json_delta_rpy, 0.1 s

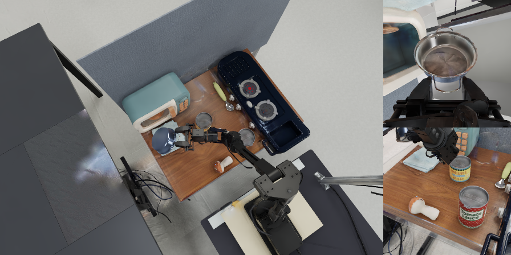R 371 142 140, 50 86 -4, -84 50 19, 37. Camera 216 176 889, 21 -12 -97, -50 -87 0

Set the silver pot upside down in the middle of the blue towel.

{"arm": {"position": {"x": 3.5, "y": -2.0, "z": -5.8}, "rotation": {"roll": -1.1, "pitch": -3.1, "yaw": -4.7}, "grip": 0.00}}
